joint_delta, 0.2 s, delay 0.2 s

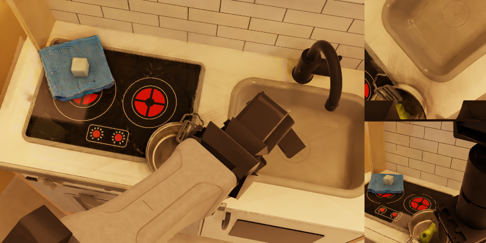R joints -32 99 59 -34 -10 12, 285 -134 37, 32 1 -95, -64 -73 -22, 27. Camera 97 -145 780, 35 6 -94, 18 -98 0

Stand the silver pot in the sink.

R507497483523502496473
